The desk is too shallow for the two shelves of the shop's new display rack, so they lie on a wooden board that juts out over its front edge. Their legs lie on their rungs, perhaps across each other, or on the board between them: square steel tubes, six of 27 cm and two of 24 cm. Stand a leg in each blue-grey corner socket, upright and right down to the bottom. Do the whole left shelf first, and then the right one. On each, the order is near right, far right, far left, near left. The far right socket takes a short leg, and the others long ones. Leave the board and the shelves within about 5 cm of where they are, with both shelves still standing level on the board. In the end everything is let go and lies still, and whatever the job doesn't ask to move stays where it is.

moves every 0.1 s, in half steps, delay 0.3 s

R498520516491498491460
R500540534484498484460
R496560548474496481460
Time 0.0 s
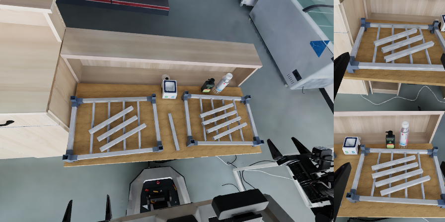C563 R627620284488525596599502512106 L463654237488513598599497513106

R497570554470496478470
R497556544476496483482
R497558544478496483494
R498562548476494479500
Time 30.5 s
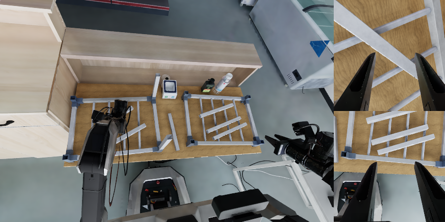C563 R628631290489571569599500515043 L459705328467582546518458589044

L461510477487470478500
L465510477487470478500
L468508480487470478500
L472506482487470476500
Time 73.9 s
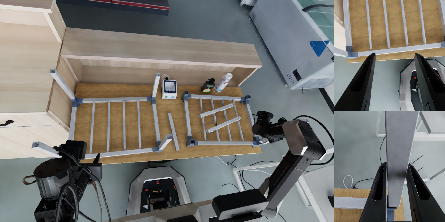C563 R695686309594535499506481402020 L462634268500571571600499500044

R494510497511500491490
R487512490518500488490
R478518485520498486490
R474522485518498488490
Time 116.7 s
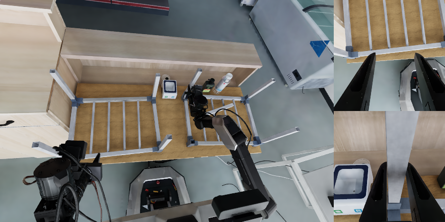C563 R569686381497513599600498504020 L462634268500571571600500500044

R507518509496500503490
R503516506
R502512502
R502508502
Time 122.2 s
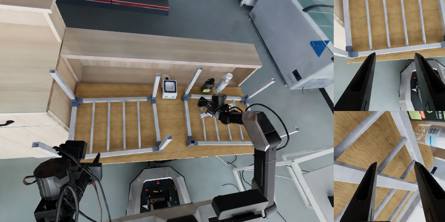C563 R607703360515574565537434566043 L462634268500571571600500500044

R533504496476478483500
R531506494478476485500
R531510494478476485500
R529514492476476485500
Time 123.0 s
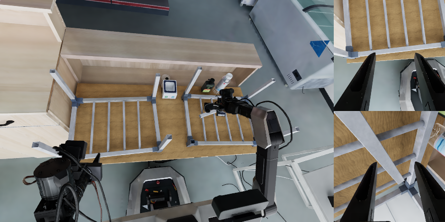C563 R618704357517588545495455589043 L462634268500571571600500500044

R515512496485482494500
R515512496483476494500
R514508498489484495500
R512508498488488497500
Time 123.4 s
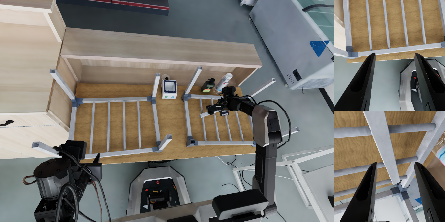C563 R621705356516591537477467592043 L462634268500571571600500500044

R511508495486484496500
R508508499492490497500
R506508499
R502506498
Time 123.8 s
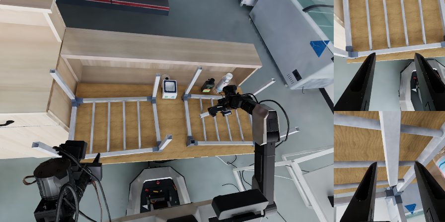C563 R622706355515594531464476590043 L462634268500571571600500500044

R502504498
hold
R502502498
hold
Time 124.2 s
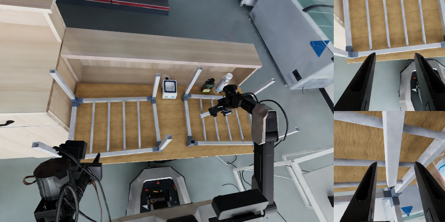C563 R623707356515594530462478590043 L462634268500571571600500500044

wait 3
R507524507
R512548516
R512556514
R509554509
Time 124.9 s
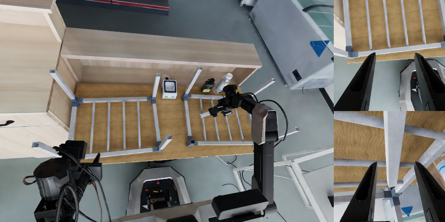C563 R623707356515594529461478590043 L462634268500571571600500500044

R505536507
R503524508
R501512504500500500460
R500506504500500500460
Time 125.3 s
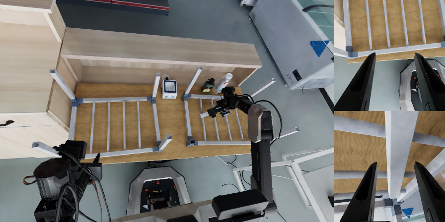C563 R625716358516595529461479590043 L462634268500571571600500500044

R498500502500500500471
R498502502500500500478
R498502500500500500479
R498502500500500500479
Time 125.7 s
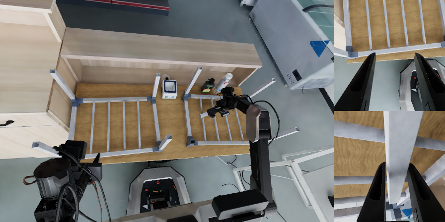C563 R626718359516594529461479590022 L462634268500571571600500500044

R507500477
R518500454
R526496437
R531496429
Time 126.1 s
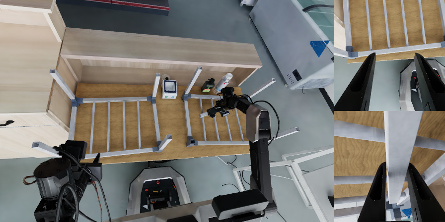C563 R626717359516594530462478590022 L462634268500571571600500500044

R523500446
R515502464
R508502483498500500517
R505502491498500500517
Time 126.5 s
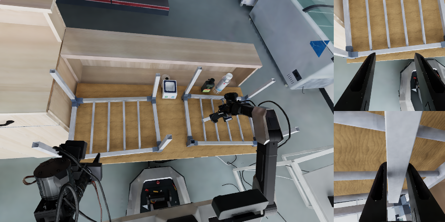C563 R629717350516594531461477589020 L462634268500571571600500500044

R503502494498500500514
hold
hold
hold
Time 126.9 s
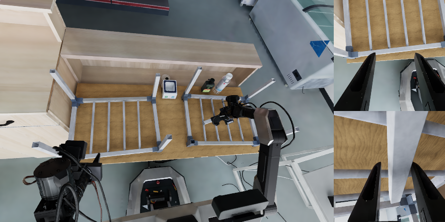C563 R631718347516594530461478590035 L462634268500571571600500500044

hold
R500498498488500497500
R502500498477500491500
R499500506473500487500
R498506504471500486500
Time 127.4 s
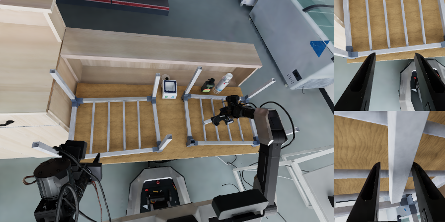C563 R631718346516595527461481590035 L462634268500571571600500500044

R492512503483498494464
R493514505494498497464
R498510500498500500478
R498510498498500500481
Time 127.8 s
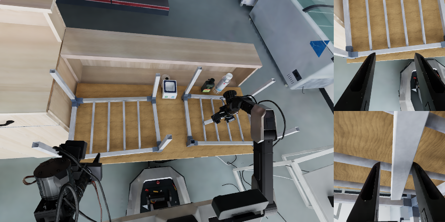C563 R632716346523597511461499592028 L462634268500571571600500500044

R498510498498500500481
R498510498498500500481
R497476496
R497440496
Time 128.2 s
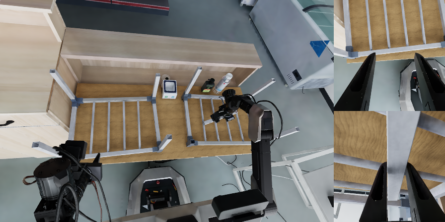C563 R632716346524597510460500592020 L462634268500571571600500500044

R464420479496498516490
R433410470496498532490
R426414465498500534490
R433426468499500528490
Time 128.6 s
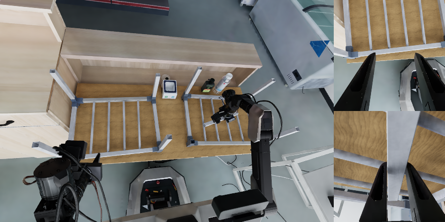C563 R631715343523597504460506592020 L462634268500571571600500500044

R445442471497500524490
R443448469497502526490
R442448467497504528490
R447450469499502526490
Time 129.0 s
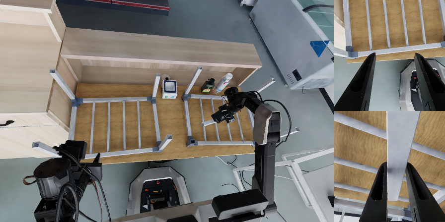C563 R618704336502600499460502591020 L462634268500571571600500500044

R445448471499504526490
R442448467499508528490
R449454472499506526490
R449452470499506526490
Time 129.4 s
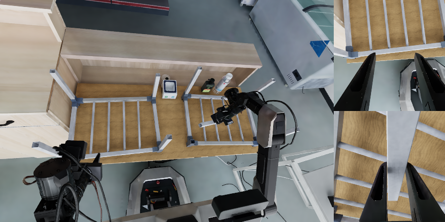C563 R608698328484598493462500592020 L462634268500571571600500500044

R445452469496510530490
R457458474499508524490
R455456474499510524490
R447452469494514530490
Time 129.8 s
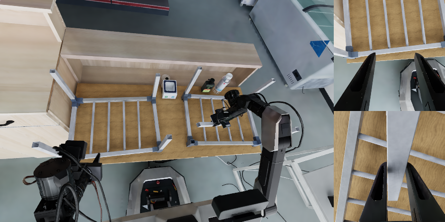C563 R598693322465593489468499595020 L462634268500571571600500500044

R461460477497508522490
R464462479497510522490
R455460476495516528490
R452456468490518531490
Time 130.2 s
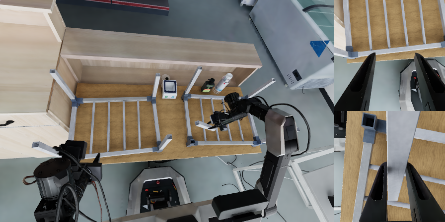C563 R589688316449585488476500597020 L462634268500571571600500500044

R454454468490518533490
R461458473488518531490
R466464478488516529490
R478472485496510520490
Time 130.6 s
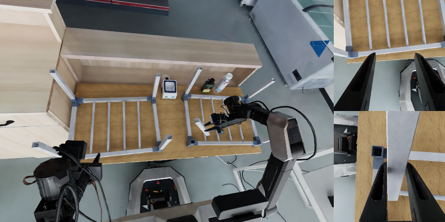C563 R580683311433573488488505599020 L462634268500571571600500500044

R481474488498506518490
R481472488496506520490
R483474490496506518490
R485478490498504514490
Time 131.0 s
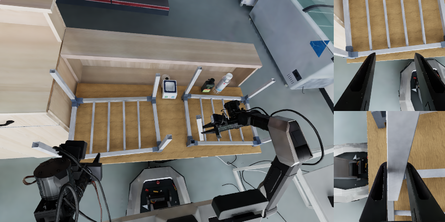C563 R575680307421560490496513599020 L462634268500571571600500500044

R491480495501502510490
R489480495501500512490
R487480494500500516490
R487482492500500516490
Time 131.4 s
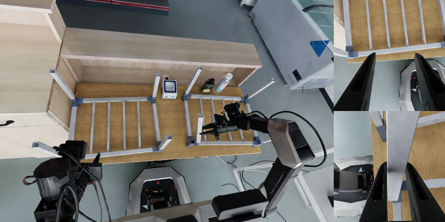C563 R572678305415552490499517598020 L462634268500571571600500500044

R491484493501500512490
R494486497501500506490
R496486500
R498486502
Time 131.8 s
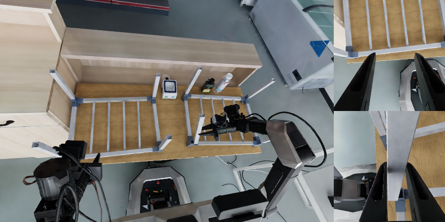C563 R570677304411544490498519598020 L462634268500571571600500500044

R498486502
R498486502
R498486502
R498488500
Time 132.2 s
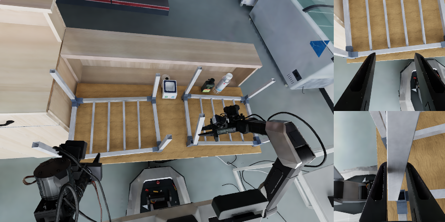C563 R570677303411543489498520598020 L462634268500571571600500500044

R498492500
R500496500
hold
hold
hold
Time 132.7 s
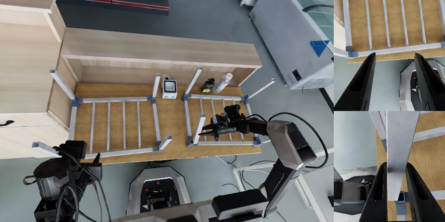C563 R569675304410543490498519598020 L462634268500571571600500500044

R506512499
R511524495502500500490
R507530495
R502530496
R500528498
R500526498
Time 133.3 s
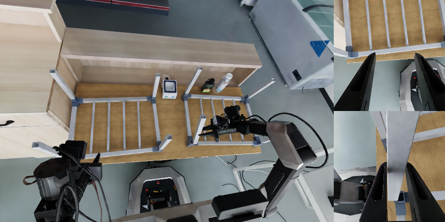C563 R570676303410542490497517599020 L462634268500571571600500500044

R498520504
R495512507
R491510511
R486508514
